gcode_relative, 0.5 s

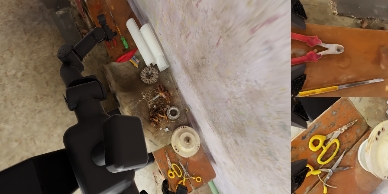R 174 -360 95, 25 25 -93, 72 -69 1, 62. L 197 781 17, 1 46 -89, 100 -3 -1, 70. Camera 164 18 1130, 8 17 -98, 90 -43 0

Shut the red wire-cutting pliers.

T1 G91 G1 X0.0 Y0.0 Z0.0 A0.0 B0.0 C0.0 S63.5
T2 G91 G1 X-0.5 Y-19.4 Z67.4 A0.0 B0.0 C0.0 S70.1
